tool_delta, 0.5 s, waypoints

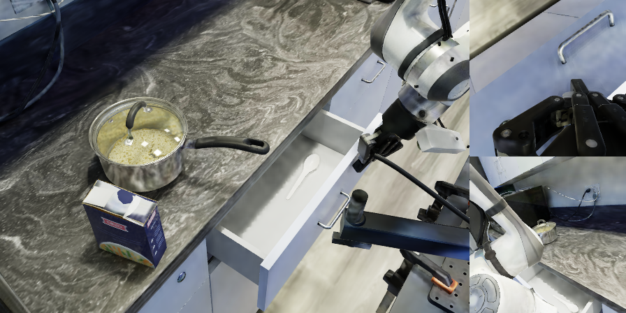R 264 757 650, -48 87 -12, -77 -48 -41, 0. Camera 699, 0 75 67, 100 0 0

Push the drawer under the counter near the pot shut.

R418530535494479470500
